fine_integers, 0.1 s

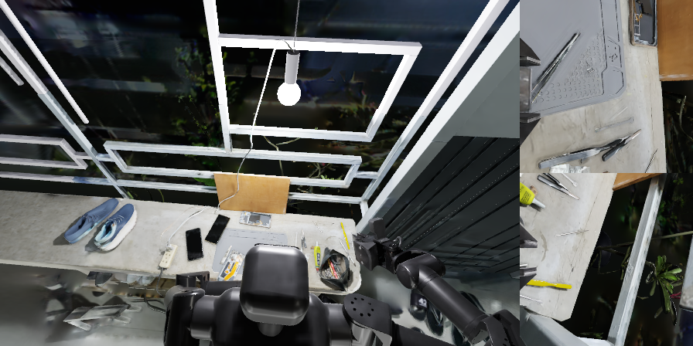R 369 -382 207, 66 24 -71, 34 -94 0, 17. L 270 -47 47, 72 -12 -68, -16 -99 0, 45. Camera -73 19 1199, 62 4 -79, 6 -100 0
36922,-38205,20745,-27477,-4836,-11267,1668,26952,-4703,4715,28144,-2312,12189,4492

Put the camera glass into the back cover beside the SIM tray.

36922,-38209,20743,-27479,-4840,-11266,1705,32799,-2746,6427,28109,-2090,12394,3132
